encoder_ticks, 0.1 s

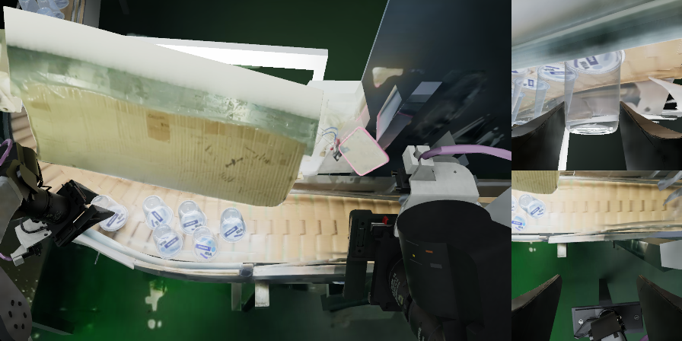R joints 20 59 103 -87 20 17, 177 -210 377, 76 -7 -65, -10 -100 0, 72. L joints 18 115 87 -57 19 -111, 415 268 79, 17 -28 -94, 79 61 -4, 49. Camera 45 -46 811, 52 -4 -86, -7 -100 0
2277,2724,3219,1057,2270,2244,72,2256,3360,3042,1395,2263,789,49

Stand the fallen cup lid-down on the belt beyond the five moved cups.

2277,2724,3219,1057,2270,2244,72,2248,3399,3069,1386,2264,781,33
